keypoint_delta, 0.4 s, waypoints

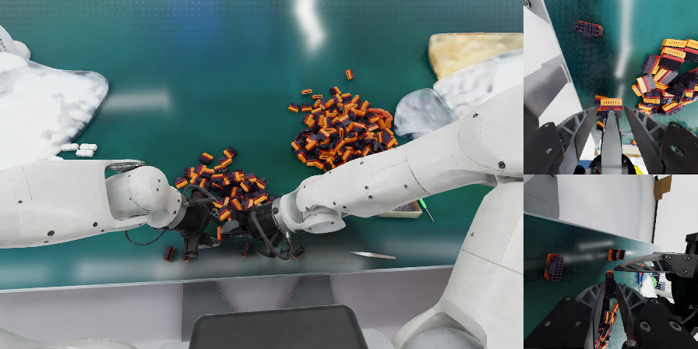R -85 628 190, -81 59 -5, -59 -81 -3, 14. L -103 620 182, 43 90 2, -5 1 100, 43. Camera 713, 0 88 48, 100 0 0

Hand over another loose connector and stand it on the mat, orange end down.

R500500500495494500504505501 L463501634423515521468519522
